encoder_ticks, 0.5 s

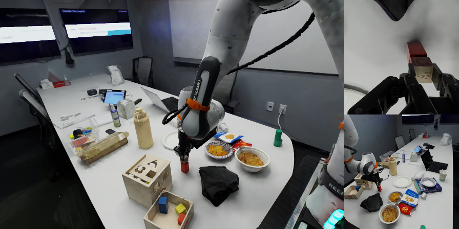R joints 6 29 3 -138 -1 176 4, 511 87 93, 14 4 -99, -8 100 3, 29. Camera 42 499 615, 71 -56 -43, -65 -76 -10
2118,2378,2079,479,2037,4049,2090,29

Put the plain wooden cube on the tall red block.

2120,2390,2076,484,2036,4056,2091,0
